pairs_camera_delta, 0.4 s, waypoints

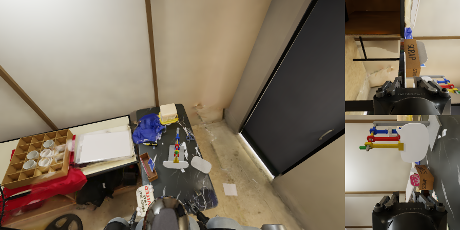R 93 606 1103, -69 -55 48, -1 67 75, 32. L -287 753 1189, 23 -72 65, 2 -67 -75, 29. Camera 1398, 1 -66 -75

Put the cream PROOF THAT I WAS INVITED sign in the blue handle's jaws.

R: grip=-1 | L: position x=+13 y=+3 z=+2 rotation rx=+0.2 ry=+0.6 rz=-0.7 grip=+1
